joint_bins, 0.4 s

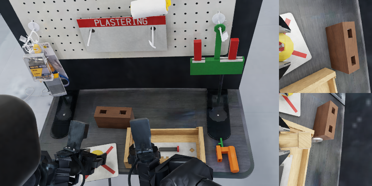R joints -21 -39 65 -104 -65 14 -42, 433 -79 103, 73 23 -64, 24 -97 -7, 34. L joints -28 37 -71 -95 73 21 46, 433 79 50, 62 -16 -77, -25 -97 0, 54. Camera 9 -202 883, 63 14 -76, 8 -99 -12

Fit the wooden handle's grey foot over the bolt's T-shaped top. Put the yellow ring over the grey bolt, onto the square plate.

143 126 142 136 197 87 135 45 128 128 128 128 128 128 127 95
